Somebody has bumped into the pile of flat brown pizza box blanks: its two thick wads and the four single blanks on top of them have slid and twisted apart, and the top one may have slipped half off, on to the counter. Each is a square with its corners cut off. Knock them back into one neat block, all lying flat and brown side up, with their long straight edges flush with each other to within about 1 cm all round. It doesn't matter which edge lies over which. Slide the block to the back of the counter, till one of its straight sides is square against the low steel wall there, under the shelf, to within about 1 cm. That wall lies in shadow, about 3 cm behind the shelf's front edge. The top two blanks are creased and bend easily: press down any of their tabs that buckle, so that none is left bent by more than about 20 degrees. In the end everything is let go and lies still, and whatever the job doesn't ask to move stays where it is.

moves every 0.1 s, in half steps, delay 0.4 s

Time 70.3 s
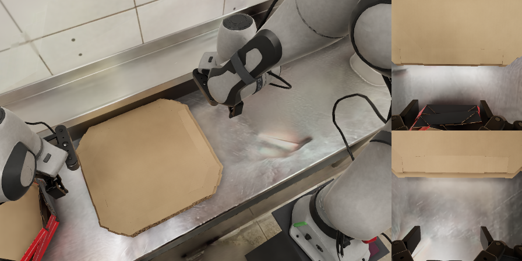C562 R526708380500600499454501589086e570555316 L404708316500600500546500411086e423556240

R497504503
R497504503
R497504503
R497502503
R497502503
R497500503
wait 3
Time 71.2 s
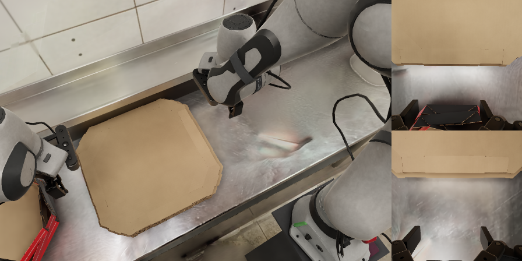C562 R526708380500600499455501589086e570555317 L404708316500600500545500411086e423556240

hold
hold
hold
hold
hold
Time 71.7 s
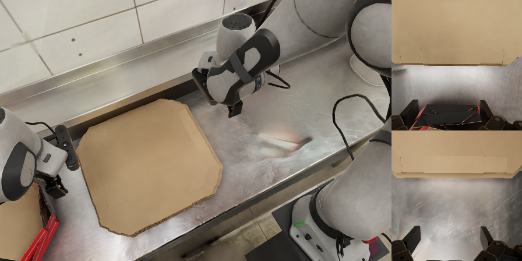C562 R526708380500600499455501589085e569555317 L404708316500600500546500411086e423556240

hold
hold
hold
hold
hold
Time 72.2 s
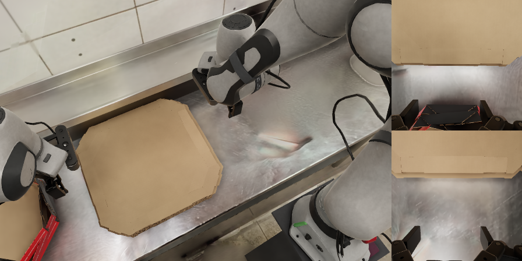C562 R526708380500600499455501589085e569555317 L404708316500600500546500411086e423556240

hold
hold
hold
hold
hold
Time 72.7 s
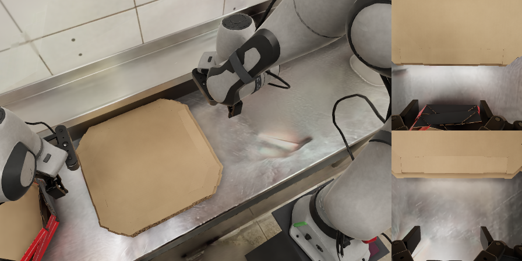C562 R526708380500600499455501589085e569555317 L404708316500600500546500411086e423556240

done
